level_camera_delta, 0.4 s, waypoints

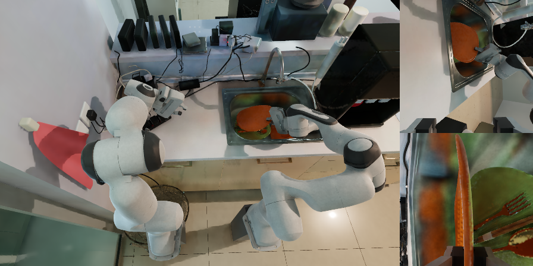R 402 1114 724, -73 55 42, 46 84 -29, 7. L -112 871 633, 83 54 -10, 54 -84 -7, 46. Camera 1095, -2 87 50, 100 2 0

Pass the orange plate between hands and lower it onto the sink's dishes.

R497509505502499501493 L495502494500500504499
